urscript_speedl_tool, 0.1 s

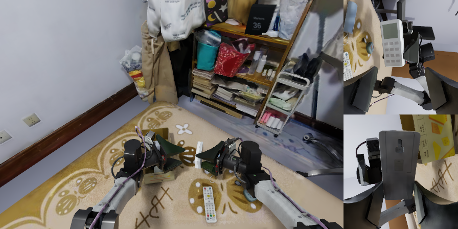R 112 653 378, -81 26 53, 20 97 -17, 50. L 26 629 381, 88 11 45, 11 -99 4, 86. Camera 866, -1 72 70, 100 1 0

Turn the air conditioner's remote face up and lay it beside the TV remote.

speedl(in_tool([-0.022, -0.017, -0.006, 0.18, -0.08, 0.07]), a=5) # right
rq_move(232) # right
speedl(in_tool([0.007, 0.000, 0.024, -0.18, -0.02, -0.08]), a=5) # left
rq_move(1) # left
